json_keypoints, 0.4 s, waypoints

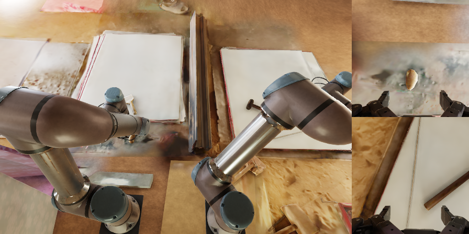R 516 -707 194, 4 -3 -100, 92 40 3, 88. L 430 277 134, 5 0 -100, -6 100 0, 88. Camera -138 -9 1108, 56 2 -83, 5 -100 1
{"right": {"points": [510.9, -703.6, 314.2, 466.8, -728.6, 192.8, 565.4, -685.5, 195.9]}, "left": {"points": [424.1, 276.8, 253.4, 426.6, 330.8, 133.5, 432.6, 223.4, 133.6]}}

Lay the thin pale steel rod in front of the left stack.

{"right": {"points": [530.0, -750.6, 273.1, 478.6, -766.1, 153.1, 581.7, -735.2, 153.2]}, "left": {"points": [435.4, 276.7, 207.8, 431.4, 330.8, 88.1, 438.5, 223.5, 87.6]}}
